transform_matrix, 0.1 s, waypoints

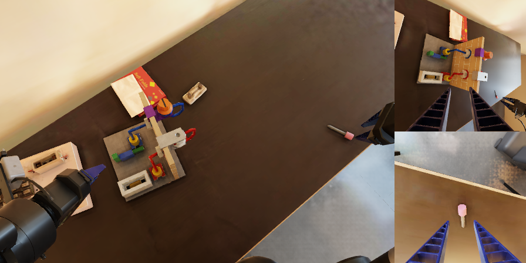R 270 -552 57, 14 9 -99, -53 85 0, 43. L 381 114 252, 52 -49 -70, 17 -74 65, 34. Camera 191 -20 810, 32 -14 -94, -39 -92 0
right matrix: -0.836 -0.530 0.142 0.270 -0.522 0.848 0.091 -0.552 -0.169 0.002 -0.986 0.057; gripper: 0.043
left matrix: 0.839 0.170 0.517 0.381 0.454 -0.741 -0.494 0.114 0.299 0.649 -0.700 0.252; gripper: 0.034

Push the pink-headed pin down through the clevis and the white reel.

right matrix: -0.836 -0.530 0.138 0.270 -0.523 0.848 0.088 -0.552 -0.164 0.001 -0.986 0.058; gripper: 0.042
left matrix: 0.839 0.170 0.517 0.382 0.454 -0.741 -0.494 0.113 0.299 0.649 -0.700 0.252; gripper: 0.035
